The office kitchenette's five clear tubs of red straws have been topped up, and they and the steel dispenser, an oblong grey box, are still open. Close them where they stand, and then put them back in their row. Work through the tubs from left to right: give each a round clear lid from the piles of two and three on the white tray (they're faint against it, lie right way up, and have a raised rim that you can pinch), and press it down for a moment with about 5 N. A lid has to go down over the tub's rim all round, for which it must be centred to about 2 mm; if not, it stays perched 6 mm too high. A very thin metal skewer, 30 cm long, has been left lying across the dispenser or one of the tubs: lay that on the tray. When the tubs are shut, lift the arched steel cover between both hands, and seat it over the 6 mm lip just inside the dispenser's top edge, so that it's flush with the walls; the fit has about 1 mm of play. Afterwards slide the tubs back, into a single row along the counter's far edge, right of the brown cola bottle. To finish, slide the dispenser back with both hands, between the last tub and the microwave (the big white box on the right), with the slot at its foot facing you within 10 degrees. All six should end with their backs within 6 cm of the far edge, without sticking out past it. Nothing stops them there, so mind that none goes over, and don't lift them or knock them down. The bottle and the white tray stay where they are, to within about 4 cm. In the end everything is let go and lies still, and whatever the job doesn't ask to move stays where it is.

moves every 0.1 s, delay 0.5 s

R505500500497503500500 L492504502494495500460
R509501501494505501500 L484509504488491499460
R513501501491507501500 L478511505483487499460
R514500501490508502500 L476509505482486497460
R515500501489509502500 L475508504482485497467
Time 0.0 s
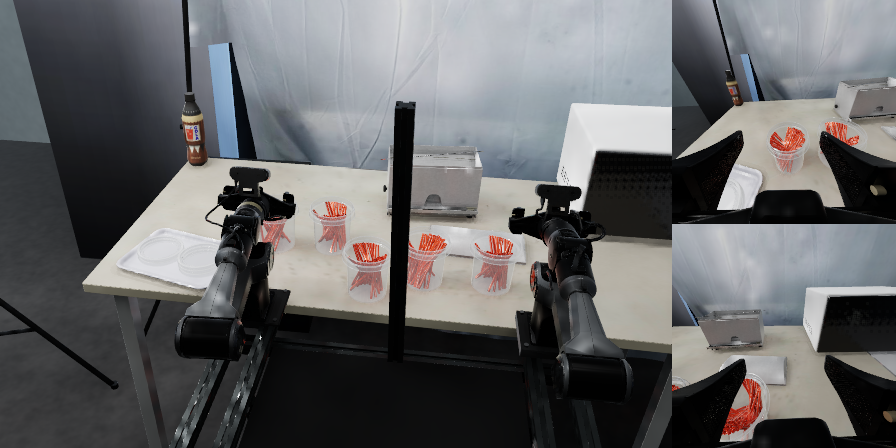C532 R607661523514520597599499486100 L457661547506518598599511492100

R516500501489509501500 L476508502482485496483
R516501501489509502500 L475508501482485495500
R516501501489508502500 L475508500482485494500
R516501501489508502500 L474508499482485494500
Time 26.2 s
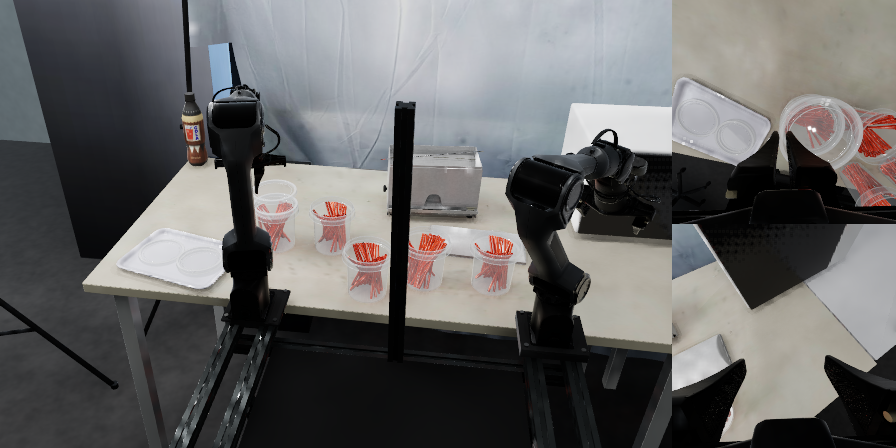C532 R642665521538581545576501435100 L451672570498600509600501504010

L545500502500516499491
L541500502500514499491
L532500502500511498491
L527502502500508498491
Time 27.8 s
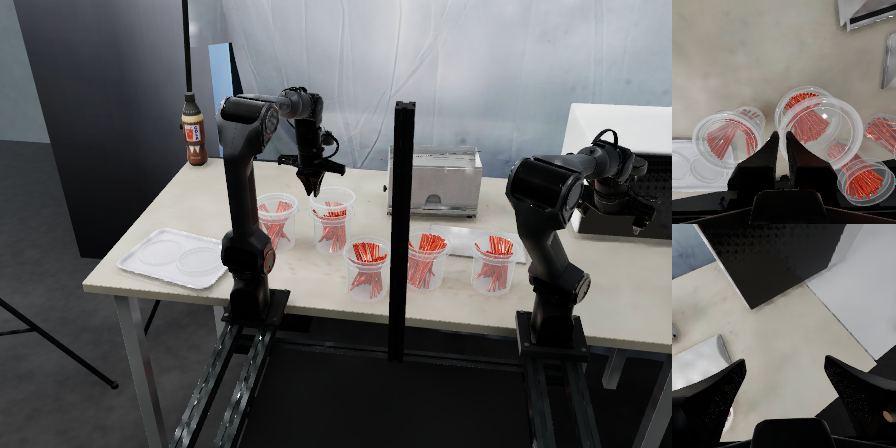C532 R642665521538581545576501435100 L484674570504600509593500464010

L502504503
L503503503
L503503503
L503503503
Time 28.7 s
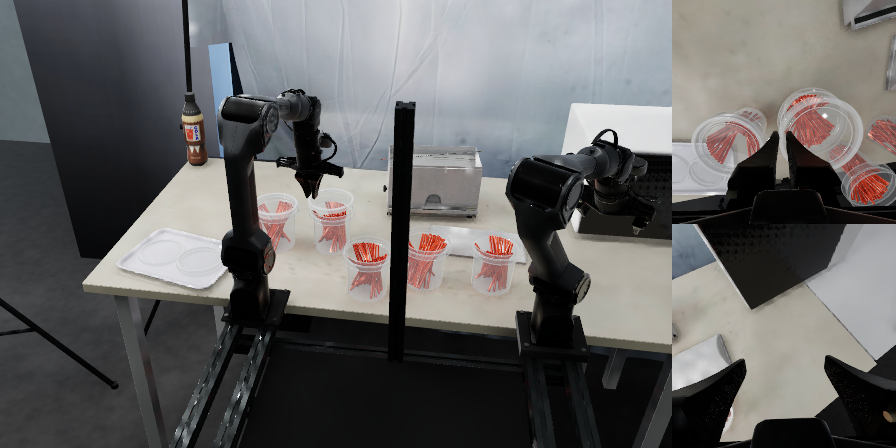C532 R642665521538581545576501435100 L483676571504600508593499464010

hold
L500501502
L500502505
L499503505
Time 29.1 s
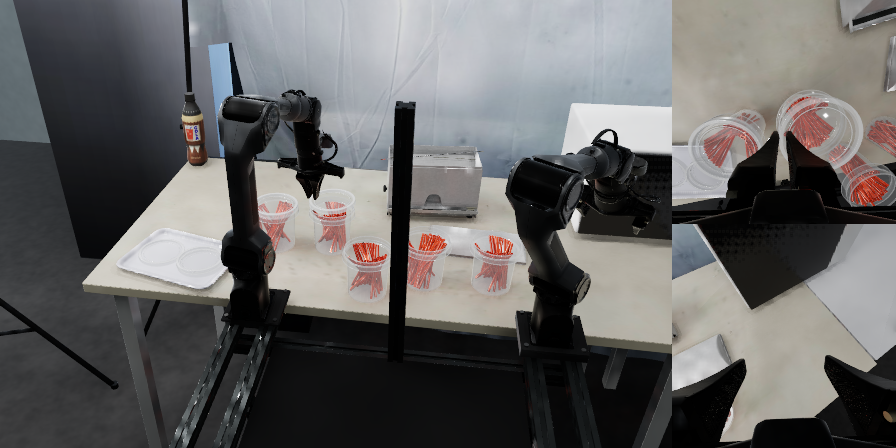C532 R642665521538581545576501435100 L484677571505600509593498463010

L499504504
L499502504
L500503502
L499504501
L499505500
L500505500
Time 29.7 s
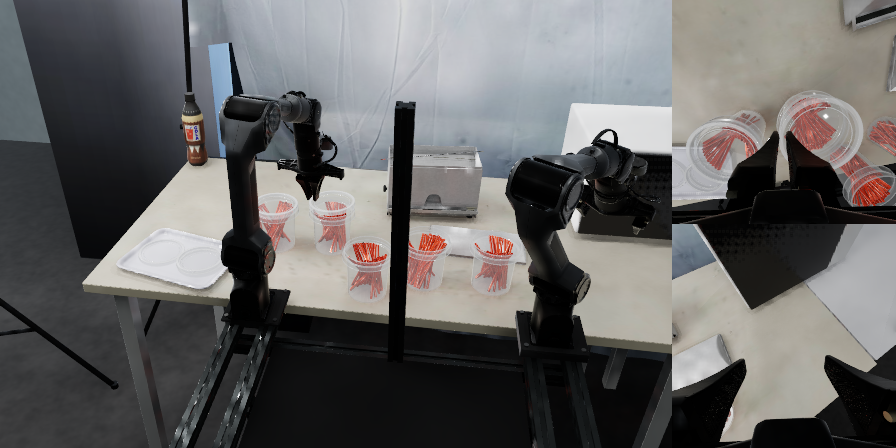C532 R642665521538581545576501435100 L484678572505600508593498463010

L500504499
L500503499
hold
hold
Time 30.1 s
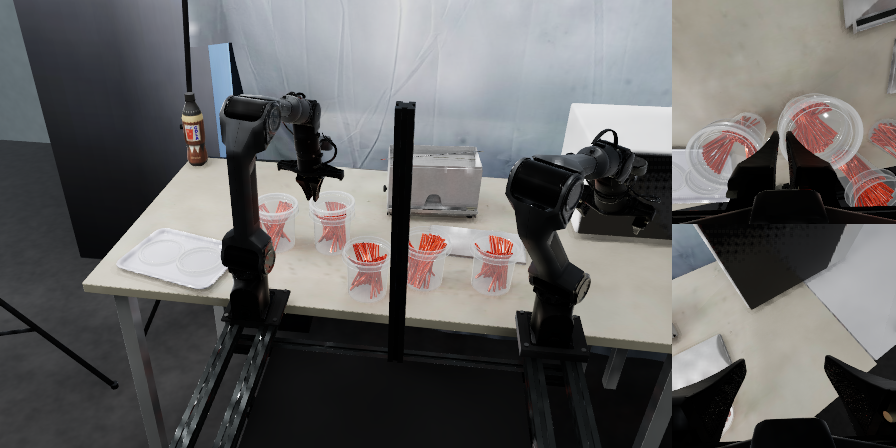C532 R642665521538581545576501435100 L484679573505599509593498463010

hold
hold
L500499500499500500514
L500498500499500500511
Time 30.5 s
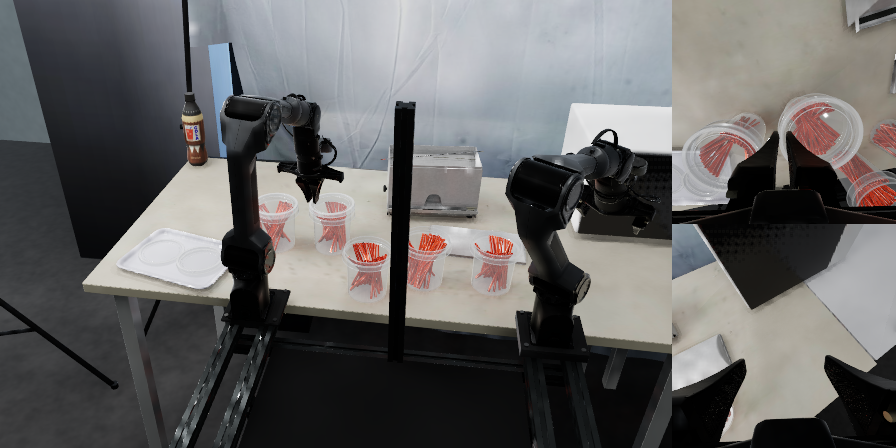C532 R642665521538581545576501435100 L483680573505599509593498463010

L500493500500500500508
L500487500
L502484499
L504483498
L514486492
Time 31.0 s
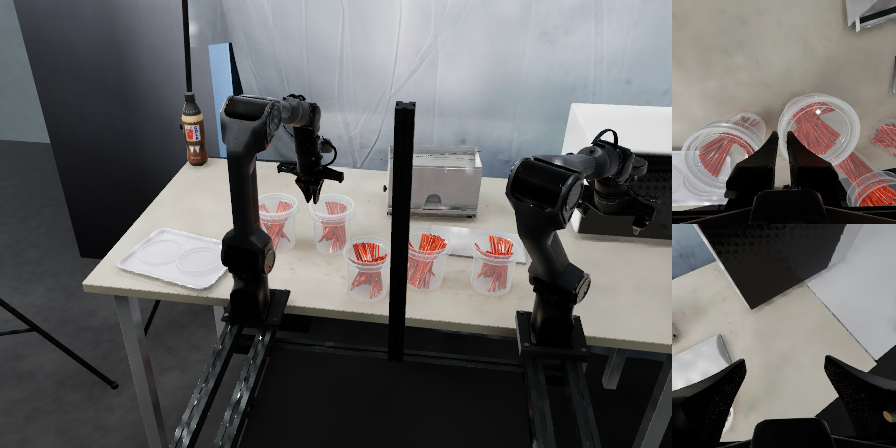C532 R642665521538581545576501435100 L484681572505600508593498463020

L524489488
L521491490
L518495491
L516497493
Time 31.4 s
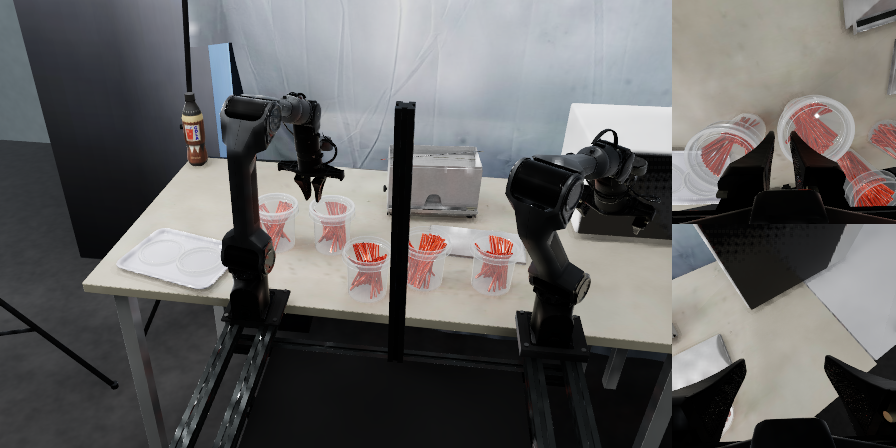C532 R642665521538581545576501435100 L484679573505600508593498463020

L515498493
L510498494
L504502497
L500506499
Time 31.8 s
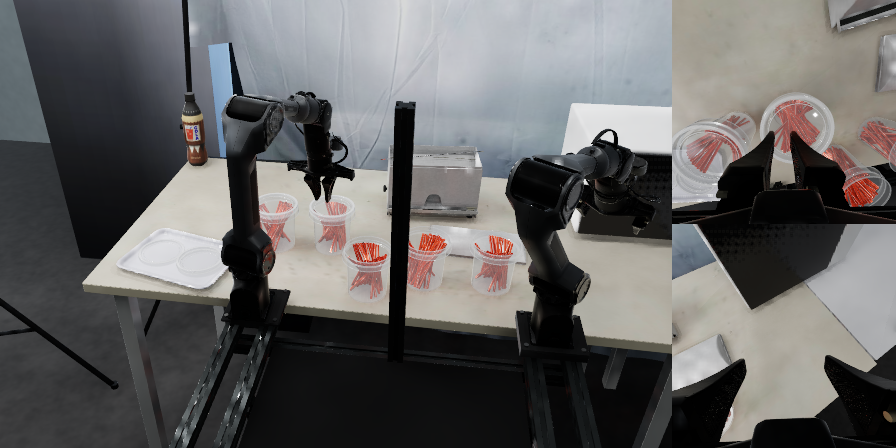C532 R642665521538581545576501435100 L491678570506600508593498463020

L499508500
L499507501
L499507501
L499508501
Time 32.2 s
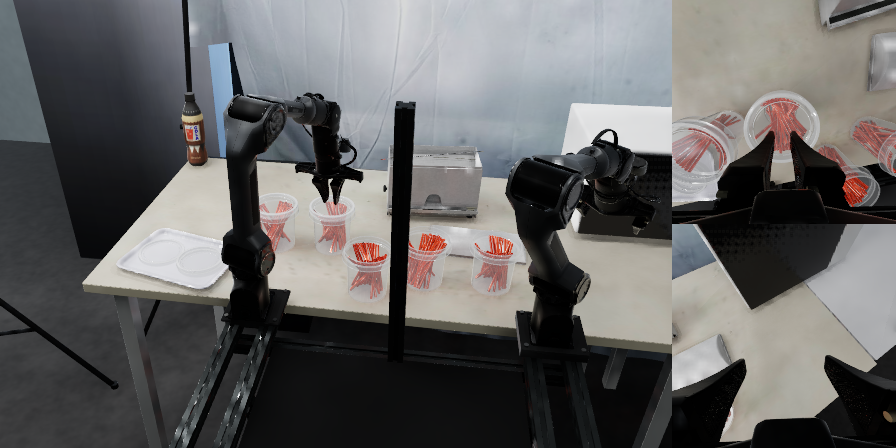C532 R642665521538581545576501435100 L495678567506600508593497463020

L500508501
L500506501
L499503501
L499503500
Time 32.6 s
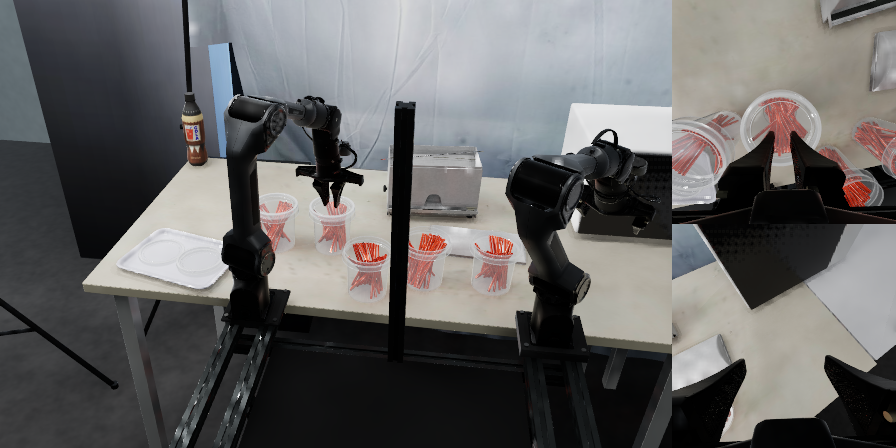C532 R642665521538581545576501435100 L495680567506600508593497463020

L499503500
L499503500
L499503500
L499503500
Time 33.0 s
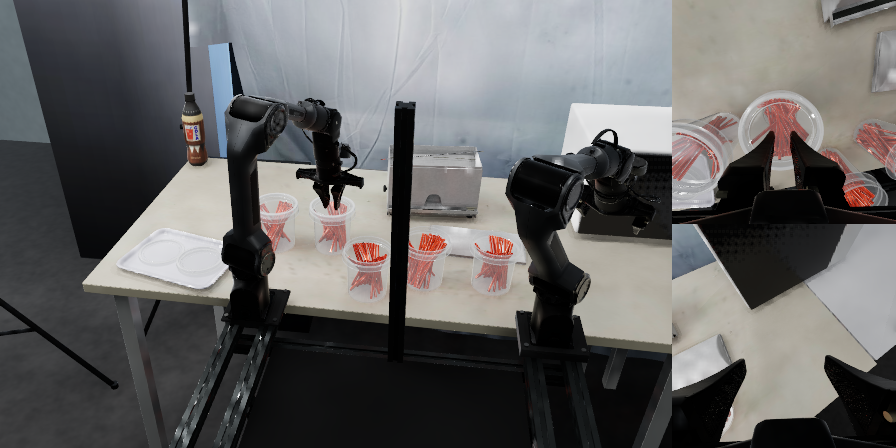C532 R642665521538581545576501435100 L495682567506599509593497463020

L499503500
L499503500
L499502500
L499502500
L499502500
L499502500
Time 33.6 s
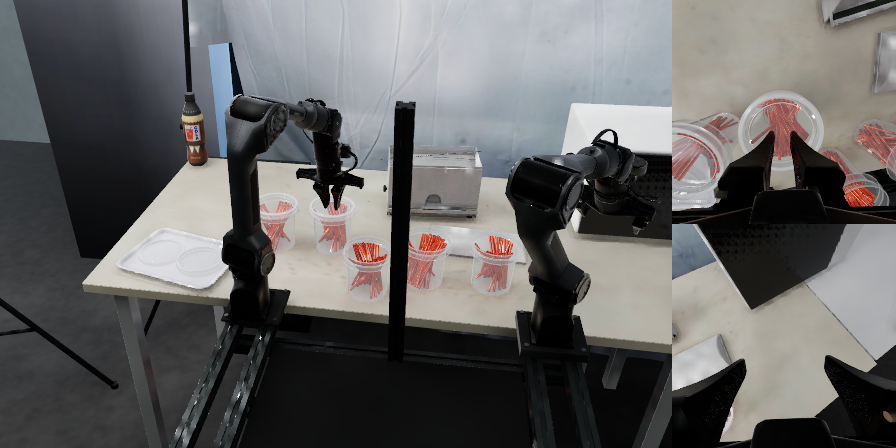C532 R642665521538581545576501435100 L495682567506599509593498463020

L495490501499504501500
L491479502500508501500
L479477503500506502500
L468477505500501501500
L461481506501494500500
L458483506501490500500
L456487504501487500500
L455490502500486500500
L455491499500485500500
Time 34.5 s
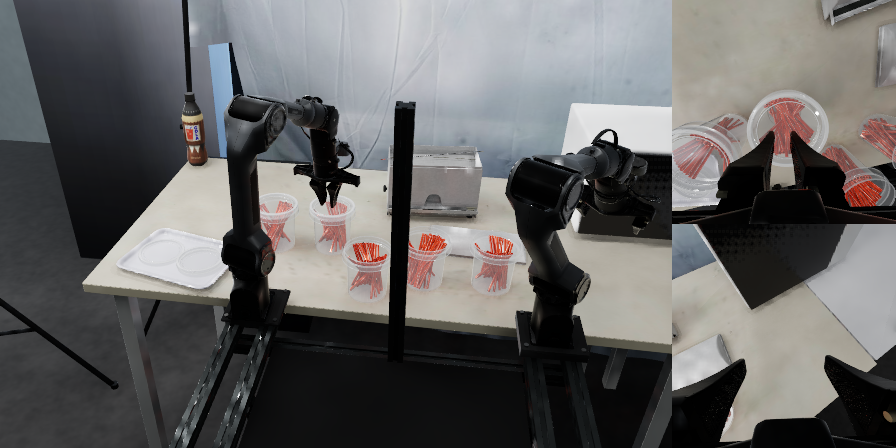C532 R642665521538581545576501435100 L490680569504600508591499460020

L455490498501485500500
L456490496501484500500
L456490494501484500500
L456491491500483500500
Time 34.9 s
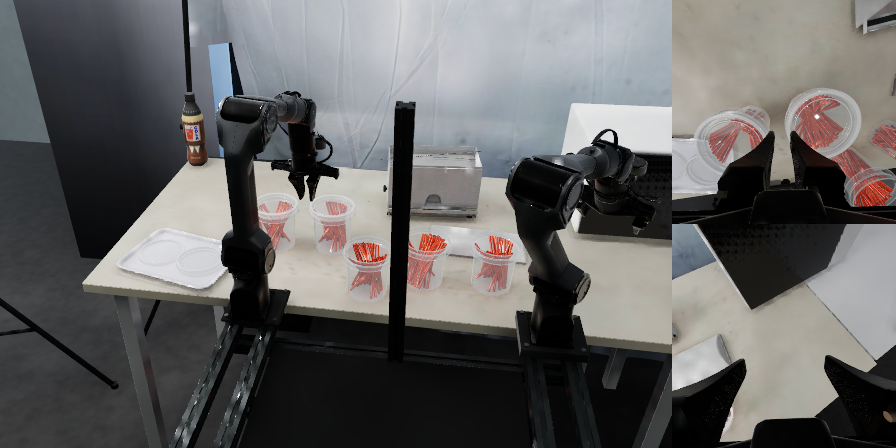C532 R642665521538581545576501435100 L476678572503600509596499473020

L457491490501483500500
L457491487501482500500
L458491485501482499500
L459491482501482499500
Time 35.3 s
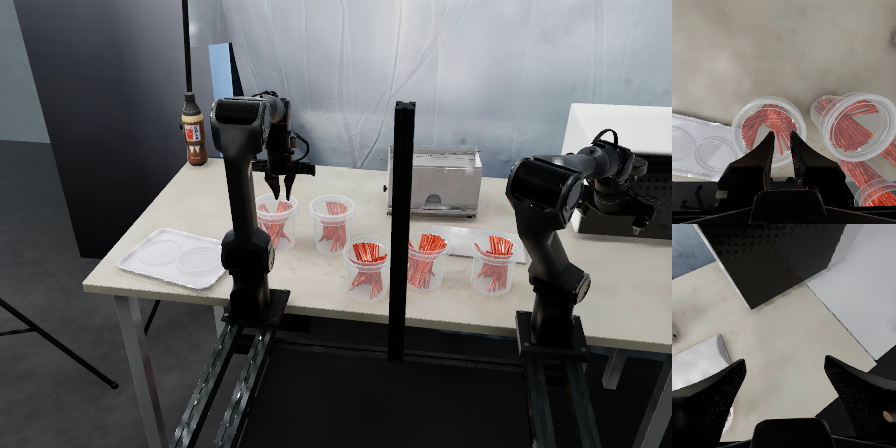C532 R642665521538581545576501435100 L462678571501600509600500491020

L460491481501482500500
L462491478501482500500
L463491477500481500500
L464492474500481500500
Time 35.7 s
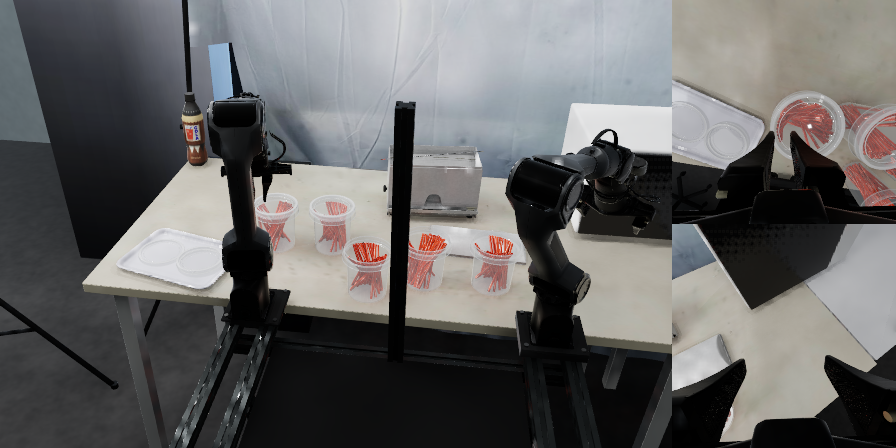C532 R642665521538581545576501435100 L447678568499600508599500511020

L465493472500481500500
L468499470501481500500
L470504470501481500500
L473511471501482500500
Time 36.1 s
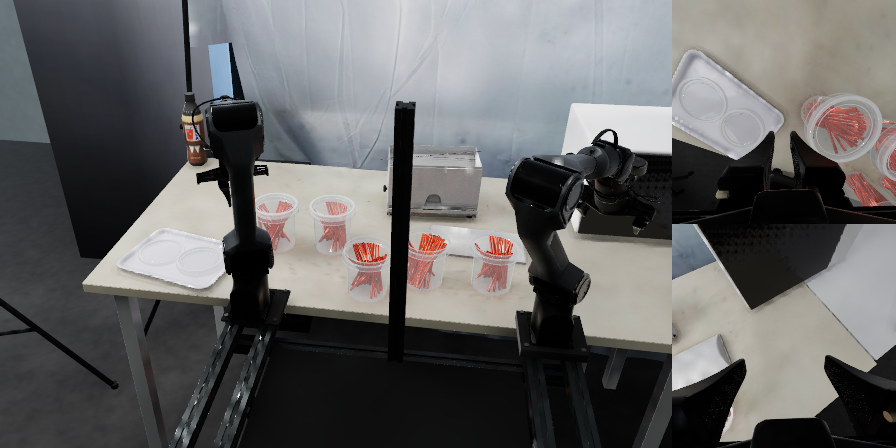C532 R642665521538581545576501435100 L434678563498600508595500531020

L474515475502483501500
L477519478503485502500
L479522479503486502500
L482522481502487502500
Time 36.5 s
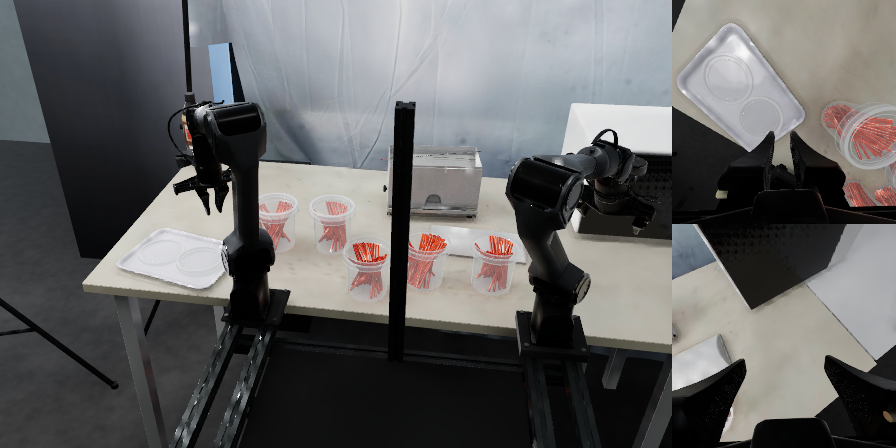C532 R642665521538581545576501435100 L423680553498600505586500551020

L484521484502489502500
L487517488501491501500
L491509494501494501500
L492506495501495501500
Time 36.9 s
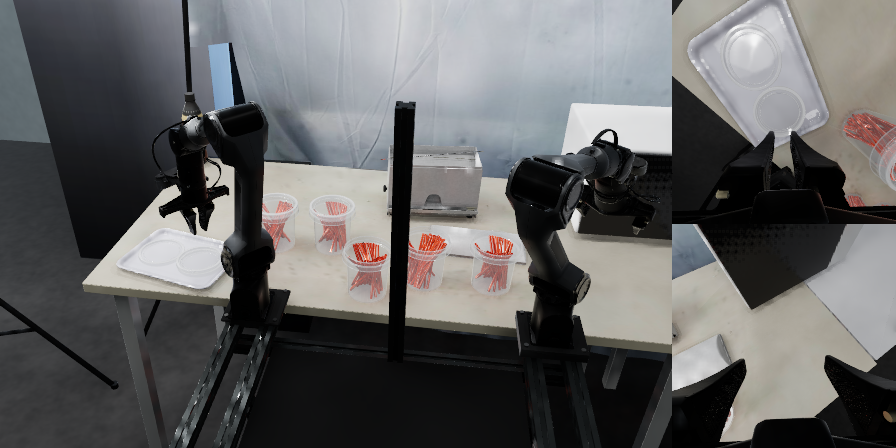C532 R642665521538581545576501435100 L416687544497600505576500565020

L493506495501496501500
L493506494501496501500
L493505495501496501500
L494504496501496501500
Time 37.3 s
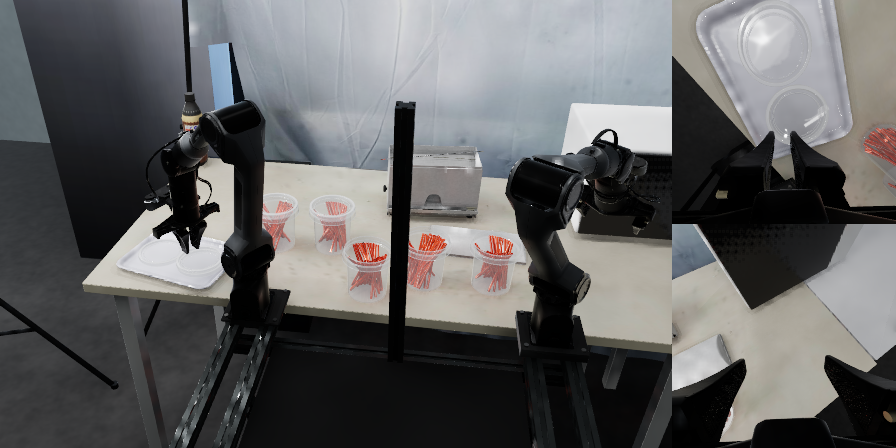C532 R642665521538581545576501435100 L412695539496600504568500573020

L494503497501497501500
L494503497501497501500
L494503497501497501500
L495501498
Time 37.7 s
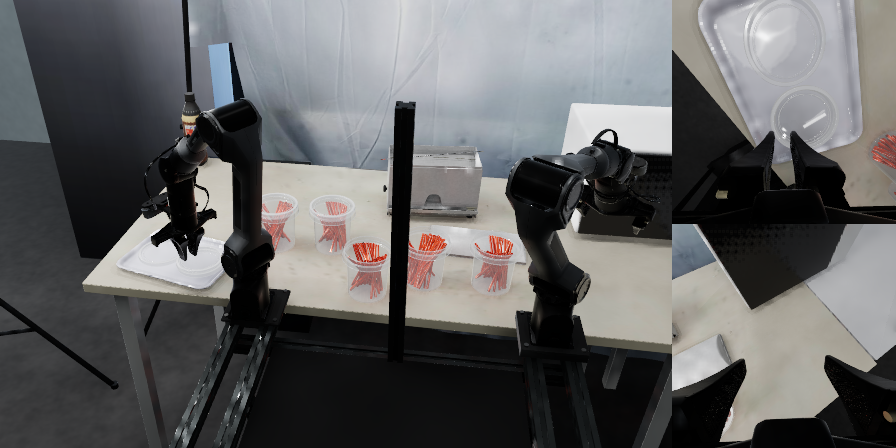C532 R642665521538581545576501435100 L411698537495600504566500575020

L496498499
L497497500
L498496500
L498496501
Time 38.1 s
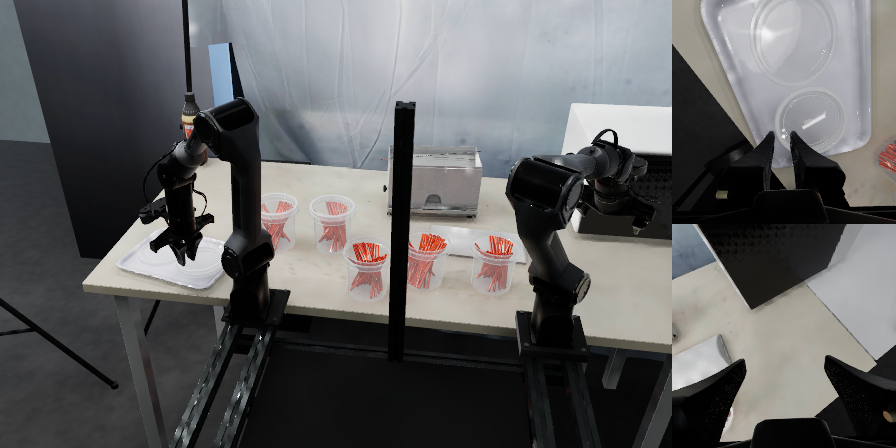C532 R642665521538581545576501435100 L410700536495600504564500577020

L497496501
L497496501
L498496501
L498497501
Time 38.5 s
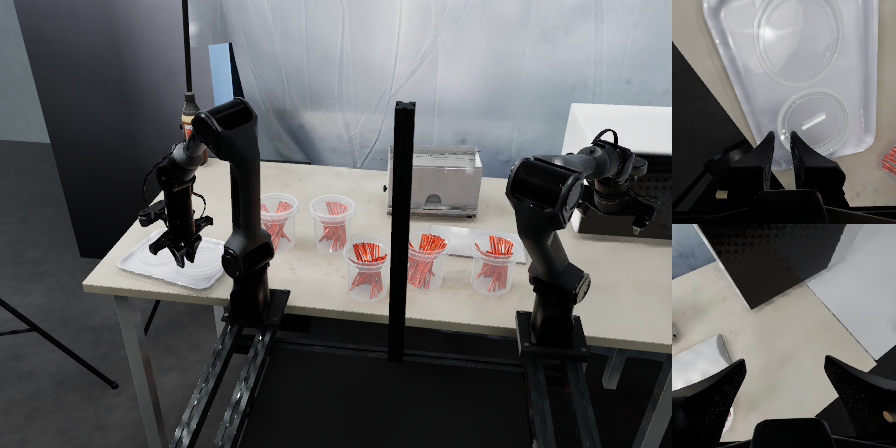C532 R642665521538581545576501435100 L410701535495600504563500578020

L498497501
L498497501
L499498501
hold
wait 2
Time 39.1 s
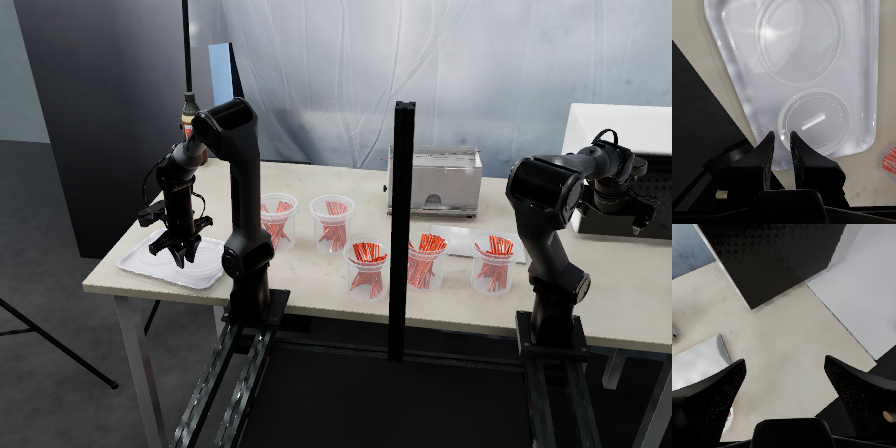C532 R642665521538581545576501435100 L409701535494600504563500578020

L499503500
L498505500
L498506500
L498508500500499500500
